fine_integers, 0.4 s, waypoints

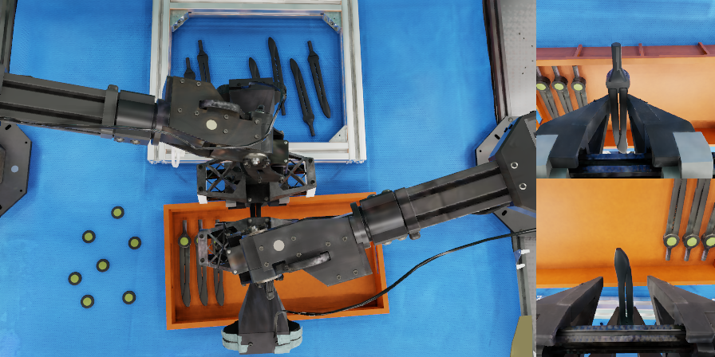R -118 1 106, 12 0 -99, -5 100 -1, 42. L -58 5 106, -15 -1 -99, 7 -100 0, 12. Camera -162 16 787, 19 -4 -98, 1 -100 4
-11820,123,10626,-763,30227,-90,4206,-5834,466,10618,31222,1160,-2352,1211

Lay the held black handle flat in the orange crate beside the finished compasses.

-11745,83,10508,-746,30216,-142,0,-5870,443,10704,31228,1071,-2365,0
